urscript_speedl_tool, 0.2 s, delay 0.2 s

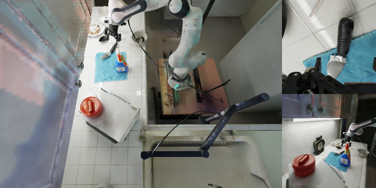R -254 899 847, -23 92 -31, 88 6 -47, 88. Camera 990, 0 93 37, 100 0 0

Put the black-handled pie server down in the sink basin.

speedl(in_tool([-0.001, 0.001, 0.001, 0.00, 0.00, 0.00]), a=5)
rq_move(0)
